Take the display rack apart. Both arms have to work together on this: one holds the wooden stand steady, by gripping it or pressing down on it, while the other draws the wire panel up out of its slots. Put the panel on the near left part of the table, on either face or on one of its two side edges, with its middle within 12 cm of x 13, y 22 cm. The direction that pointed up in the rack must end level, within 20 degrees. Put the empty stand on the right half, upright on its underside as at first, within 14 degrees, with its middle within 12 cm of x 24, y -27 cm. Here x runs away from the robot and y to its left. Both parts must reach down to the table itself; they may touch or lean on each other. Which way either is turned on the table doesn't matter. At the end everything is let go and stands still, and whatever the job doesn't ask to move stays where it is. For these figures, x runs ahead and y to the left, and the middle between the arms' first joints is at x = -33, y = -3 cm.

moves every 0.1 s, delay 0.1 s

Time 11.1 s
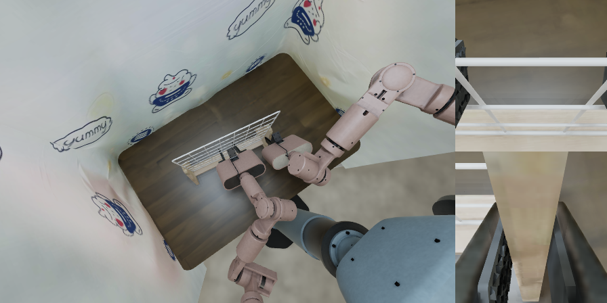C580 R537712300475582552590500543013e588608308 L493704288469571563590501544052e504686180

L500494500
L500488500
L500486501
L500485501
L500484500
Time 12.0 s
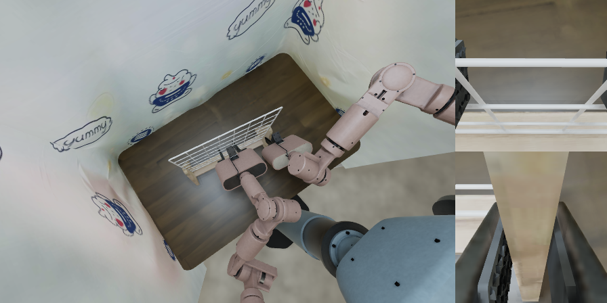C580 R537712300475582552590500544013e588608308 L493695287469572562590501544052e503682186

L499484501
L500484500
L500485500
L500484501
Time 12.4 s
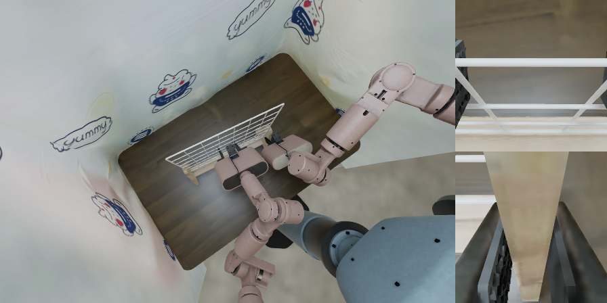C580 R537712300475582552590500544013e588608308 L493689287469572562590501544052e501679189

L500484501e492491509
L500485501e490490509
L499485501
L500485500
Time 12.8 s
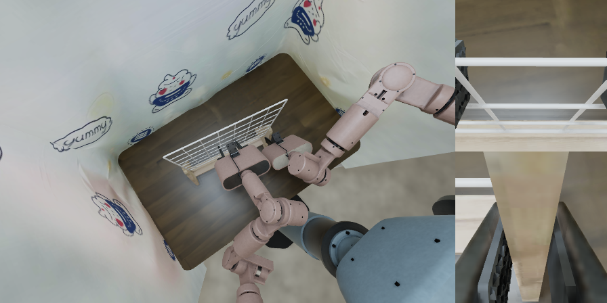C580 R537712300475582552590500544013e588608308 L493683287469572563590500544052e500675193

L500485500
L500485501
L500484501e491489509
L500484501e488487509
